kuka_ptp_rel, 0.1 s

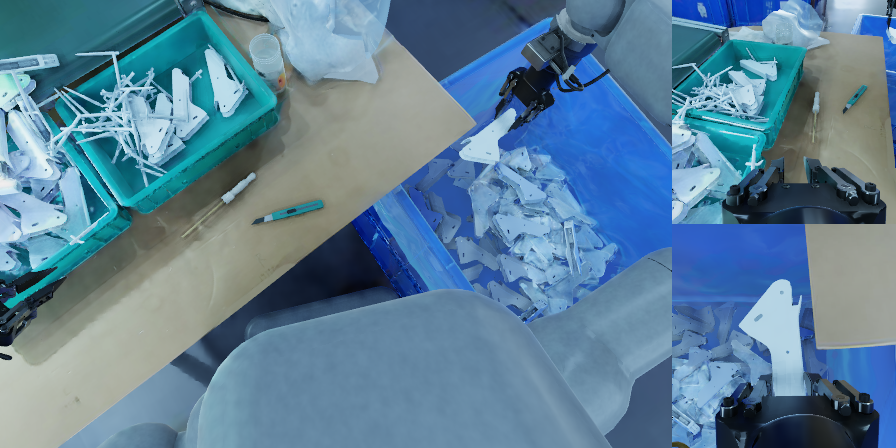R joints 66 27 -117 78 29 22 -78, 425 -440 31, -15 19 -97, 92 38 -7, 33. L joints 27 50 34 -120 -84 -11 53, 290 361 181, 51 -57 -64, -75 -67 0, 21. Camera 109 -25 857, 23 -6 -97, -23 -97 0

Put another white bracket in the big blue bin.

R: PTP_REL {A1 -2.07, A2 -0.78, A3 -1.16, A4 -0.08, A5 -1.84, A6 -2.15, A7 3.07}
R: GRIP(11.2)
L: GRIP(22.0)
